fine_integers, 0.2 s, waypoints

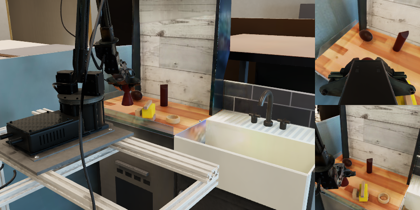R 275 148 94, 72 46 -52, 53 -85 0, 30. Camera -396 -559 329, 72 63 -29, 65 -76 0
27542,14837,9366,-24210,-7015,-13665,2978

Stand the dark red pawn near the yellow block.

27256,14972,8593,-24295,-7103,-13405,1854
